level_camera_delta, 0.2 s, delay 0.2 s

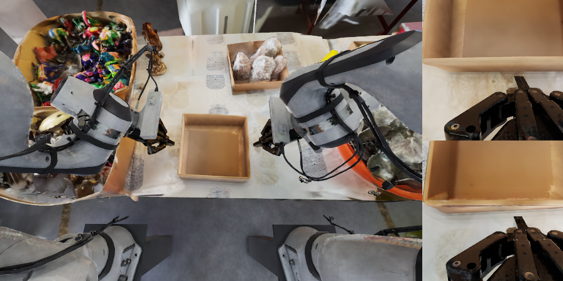R 165 633 260, -53 85 0, 1 1 100, 0. L -138 631 263, 53 85 -1, -1 0 -100, 1. Camera 701, 0 92 40, 100 -1 0

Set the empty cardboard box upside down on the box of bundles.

R485527504501500500500 L518528503500500500499
